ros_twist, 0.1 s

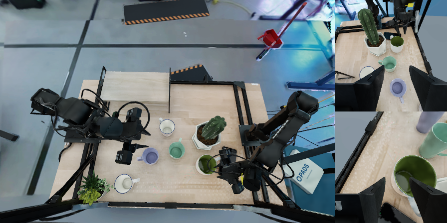R -205 -219 129, -10 64 -76, 95 28 11, 39. L -117 98 370, -6 -73 -68, -99 11 -2, 39. Camera -253 21 932, 41 0 -91, 2 -100 0

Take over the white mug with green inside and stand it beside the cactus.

right_twist: {linear: {x: 0.033, y: -0.102, z: 0.128}, angular: {x: 0.00, y: 0.00, z: 0.00}}
right_gripper: {position: 0.040}
left_twist: {linear: {x: 0.000, y: 0.000, z: 0.000}, angular: {x: 0.00, y: 0.00, z: 0.00}}
left_gripper: {position: 0.040}
